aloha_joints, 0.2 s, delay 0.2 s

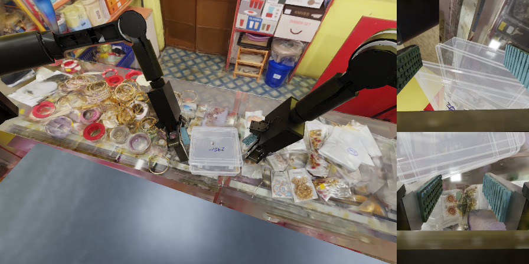R joints 4 64 -90 101 74 -24, 404 -34 56, 2 32 -95, 100 -3 1, 47. L joints 3 43 -90 56 -85 27, 341 130 53, -37 -47 -80, 82 24 -52, 84. Torso joints 189. Base. Head 19 57. Camera 109 19 556, 52 17 -84, 32 -95 1
[0.051, 0.756, -1.577, 0.970, -1.485, 0.470, 1.00, 0.076, 1.121, -1.575, 1.765, 1.297, -0.427, 0.56, 0.189, 0.000, 0.000, 0.000, 0.326, 0.997]

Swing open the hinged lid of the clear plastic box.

[0.051, 0.752, -1.581, 0.969, -1.483, 0.464, 1.00, 0.008, 0.908, -1.717, 1.824, 1.123, -0.538, 0.59, 0.189, 0.000, 0.000, -0.003, 0.326, 0.997]
